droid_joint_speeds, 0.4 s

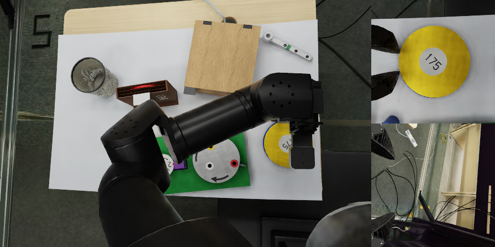R joints 8 -8 -19 -116 11 44 43, 486 -335 195, 79 22 -57, 27 -96 0, 92. L joints -30 35 -74 -97 -64 -23 -71, 252 82 12, 0 -1 -100, -1 100 -1, 32. Camera 147 216 865, 10 17 -98, 3 -99 -17

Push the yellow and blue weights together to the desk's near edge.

[0.00, 0.00, 0.00, 0.00, 0.00, 0.00, 0.00, 0.00, 0.01, 0.00, 0.00, -0.02, -0.01, 0.02, -0.01, 0.65]
